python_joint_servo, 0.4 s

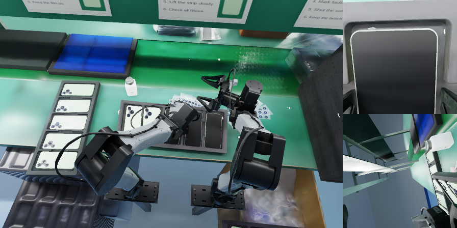R joints -12 87 41 33 -76 90, 359 -81 219, 44 90 -5, -21 5 -98, 98. L joints -40 80 42 -25 -25 -33, 281 27 69, 58 6 -81, 1 -100 -7, 79. Camera -126 16 832, 51 2 -86, 7 -100 1
right.servo_j([-0.210, 1.512, 0.720, 0.571, -1.321, 1.571])
right.gripper.move(0.098)
left.servo_j([-0.695, 1.393, 0.736, -0.444, -0.435, -0.577])
left.gripper.move(0.079)

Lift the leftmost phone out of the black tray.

left.servo_j([-0.696, 1.329, 0.726, -0.447, -0.431, -0.579])
